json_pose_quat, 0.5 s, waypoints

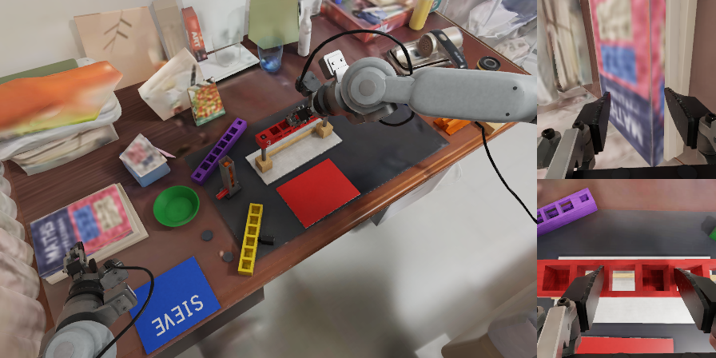R 730 -13 144, 56 7 -83, 14 -99 1, 62. L 643 565 79, 84 10 -54, -54 -4 -84, 46. Camera 231 308 814, 47 -22 -86, -44 -90 -1
{"right": {"position": [0.730, -0.013, 0.144], "rotation": [0.018, -0.953, -0.066, -0.295], "gripper": 0.062}, "left": {"position": [0.643, 0.565, 0.079], "rotation": [0.362, -0.649, 0.589, -0.317], "gripper": 0.046}}

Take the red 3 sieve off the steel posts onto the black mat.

{"right": {"position": [0.723, -0.026, 0.198], "rotation": [0.021, -0.952, -0.063, -0.298], "gripper": 0.021}, "left": {"rotation": [0.363, -0.649, 0.589, -0.318]}}
